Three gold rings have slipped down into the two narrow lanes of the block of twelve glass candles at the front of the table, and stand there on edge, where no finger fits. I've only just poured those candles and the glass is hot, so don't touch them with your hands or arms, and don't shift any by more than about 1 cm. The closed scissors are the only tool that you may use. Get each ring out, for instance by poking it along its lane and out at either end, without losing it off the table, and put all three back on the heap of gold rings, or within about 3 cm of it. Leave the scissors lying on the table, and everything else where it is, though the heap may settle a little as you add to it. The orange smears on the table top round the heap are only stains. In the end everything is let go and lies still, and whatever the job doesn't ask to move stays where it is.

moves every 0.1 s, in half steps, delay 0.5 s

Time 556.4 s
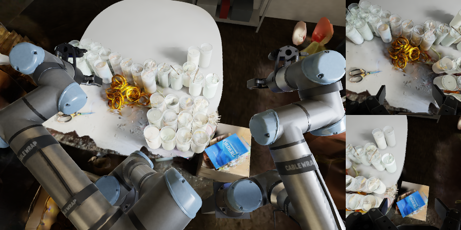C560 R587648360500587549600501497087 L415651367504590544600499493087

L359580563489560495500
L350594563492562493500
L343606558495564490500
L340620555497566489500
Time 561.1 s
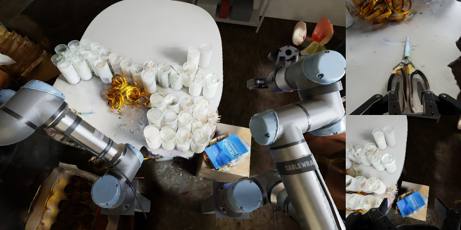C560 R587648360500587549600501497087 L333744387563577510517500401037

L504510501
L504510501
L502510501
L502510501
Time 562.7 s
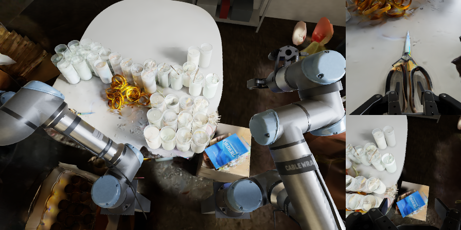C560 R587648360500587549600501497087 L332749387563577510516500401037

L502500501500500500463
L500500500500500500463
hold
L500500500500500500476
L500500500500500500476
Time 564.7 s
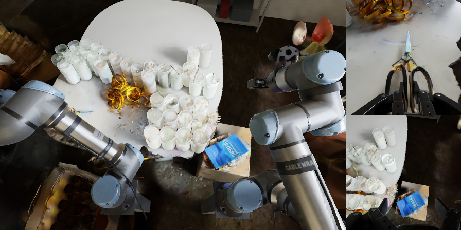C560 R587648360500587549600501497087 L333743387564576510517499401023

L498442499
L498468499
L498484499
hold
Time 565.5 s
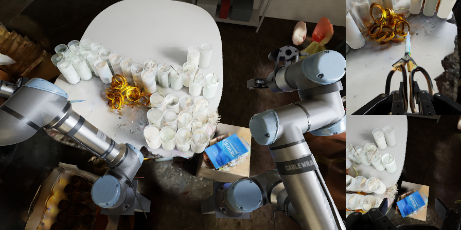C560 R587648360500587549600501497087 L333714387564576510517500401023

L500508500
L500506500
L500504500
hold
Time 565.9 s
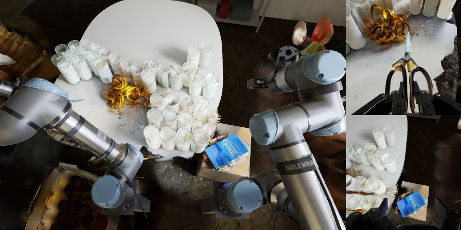C560 R587648360500587549600501497087 L333713387563577511517500401023

hold
hold
hold
hold
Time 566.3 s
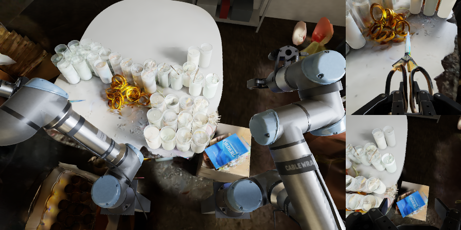C560 R587648360500587549600501497087 L333714387563577511517500401023

hold
hold
hold
hold
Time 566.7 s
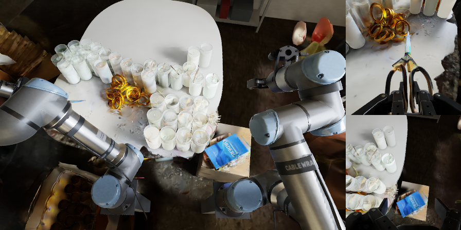C560 R587648360500587549600501497087 L333714387564577511517500401023

hold
L509498505501502502490
L529492521501510504490
L564480546503520511490
L610466574505536518490
L658452600507550525490
L707438619510564530490
L674448597509554526490
L710440601512562529490
L746430599515572534490
L705442577513558527490
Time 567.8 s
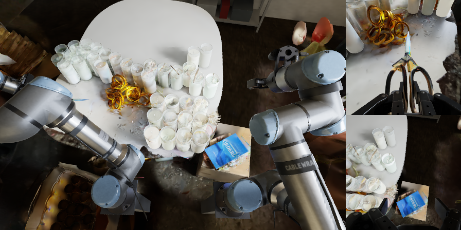C560 R587648360500587549600501497087 L339712391561579507509501400023

L750428577518570532490
L689446551514552523490
L738432549519564528490
L784418539526576533490
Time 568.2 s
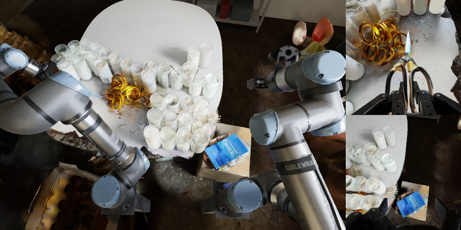C560 R587648360500587549600501497087 L362705404552585496485505401023

L738430528521564527490
L780416511527574529490
L708438502521554521490
L748424485526566524490
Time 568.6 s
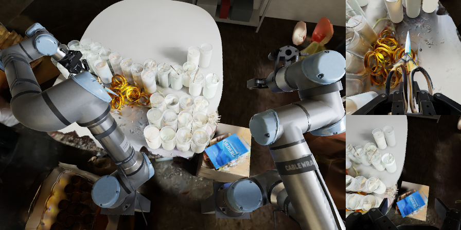C560 R587648360500587549600501497087 L389698414539591489458507409023

L782412464532574526490
L732426464527562520490
L757416440531568522490
L685438450525550516490
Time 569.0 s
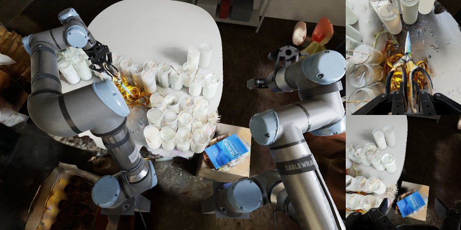C560 R587648360500587549600501497087 L419689418524596489434509425023

L708428430528556517490
L720420410531560515490
L677436423526550512490
L683430408528552512490
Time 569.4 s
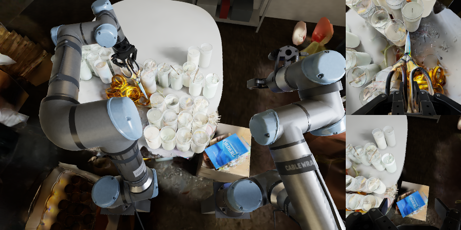C560 R587648360500587549600501497087 L449680416513599495415508447023

L673432401528550510490
L664432396527548508490
L643440402525544507490
L608454421520534504490
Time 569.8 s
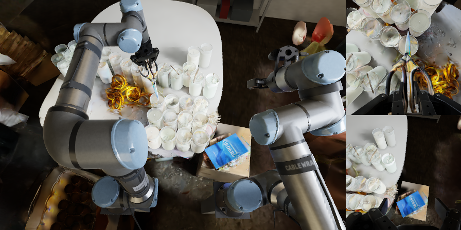C560 R587648360500587549600501497087 L474671408506600505405507469023

L570470445513522504490
L541482468508514502490
L520490483504506501490
L509496490
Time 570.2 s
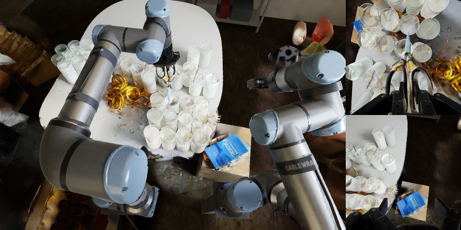C560 R587648360500587549600501497087 L495663397503599515401505490023

L504498495
L503500497
hold
hold
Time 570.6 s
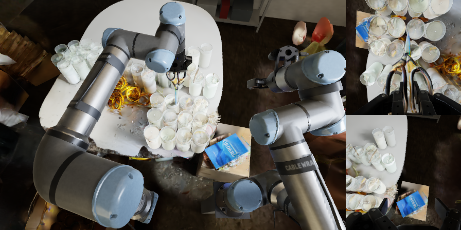C560 R587648360500587549600501497087 L505658390504598521400503502023

hold
hold
hold
L508502494504500501490
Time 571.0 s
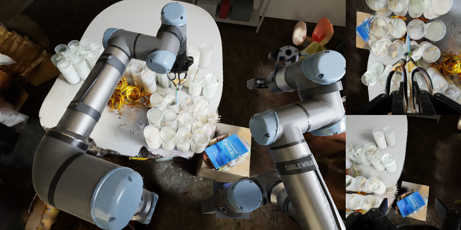C560 R587648360500587549600501497087 L506658389504598522400503503023

L530510475513502506490
L559518447526502512490
L591526410544502515490
L614526373558502515490
L624522338572500509490
L618512316578500498490
L600502308577500487490
L574494319568500480490
L548492356554500480490
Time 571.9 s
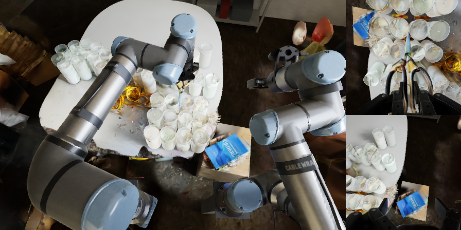C560 R587648360500587549600501497087 L512660383500595531400499503023

L527494402536500485490
L513496441520500489490
L505498470510500495490
L502498486
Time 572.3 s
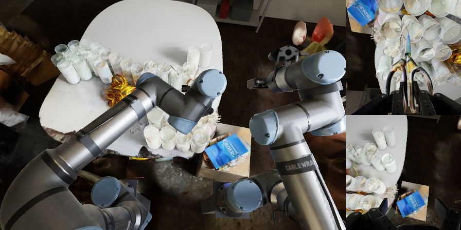C560 R587648360500587549600501497087 L527662363498581558400496503023

L502500494
hold
hold
hold
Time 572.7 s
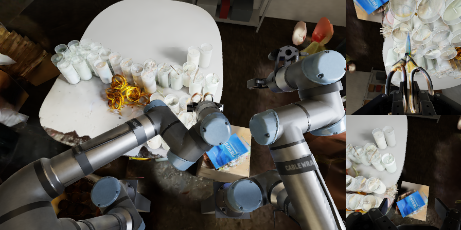C560 R587648360500587549600501497087 L531661349504570571400502503023

hold
hold
L500512500
L500524500
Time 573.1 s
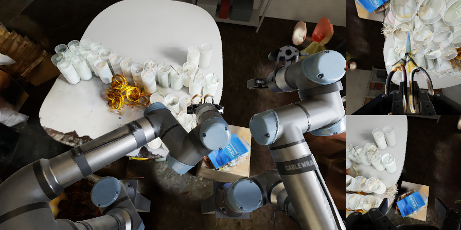C560 R587648360500587549600501497087 L531661348504569572400503503023

L500536500
L500542500
L500546500
L500548500
L500548500
L500550500
L500550500
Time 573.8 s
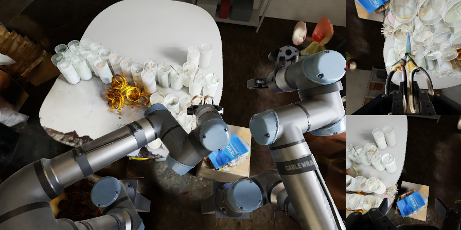C560 R587648360500587549600501497087 L532663348504569572400503503023

L500552500
L500552500
L500552500
L500552500
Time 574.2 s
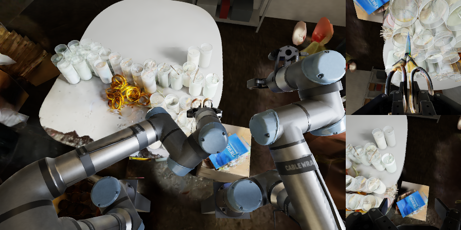C560 R587648360500587549600501497087 L532669348504569572400503503023

L500552500
L500550500
L500550500
L500550500
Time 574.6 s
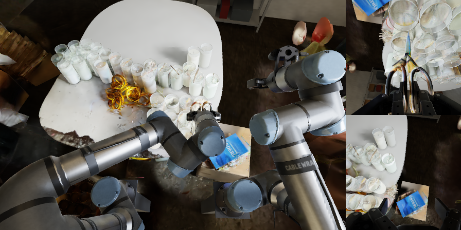C560 R587648360500587549600501497087 L532675348504569572400503503023

L500552500
L500552500
L500552500
L500552500
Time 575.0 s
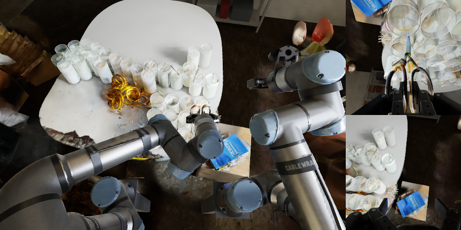C560 R587648360500587549600501497087 L532681348504569572400503503023

L500552500
L500540500
L491536502
L485534502
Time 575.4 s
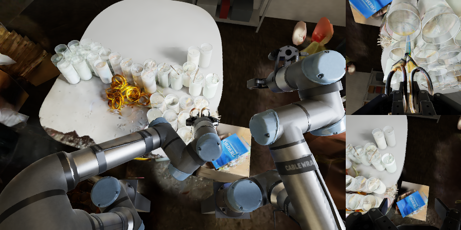C560 R587648360500587549600501497087 L532686348504569572400503503023

L477536502
L480530503
L472522502
L468512503
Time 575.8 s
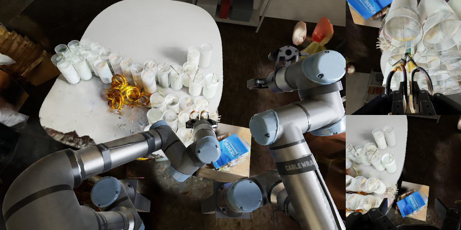C560 R587648360500587549600501497087 L532692348504569572400503503023

L459506505
L455502505
L453500505
L451500504
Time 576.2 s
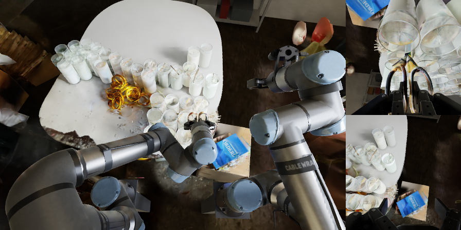C560 R587648360500587549600501497087 L529696348504569572400503503023

L451500504
L459500505
L459500505
L459500505
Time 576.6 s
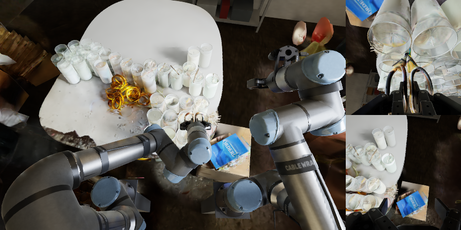C560 R587648360500587549600501497087 L525697349504569572400503503023

L457498504
L453498505
L453498505
L451500504
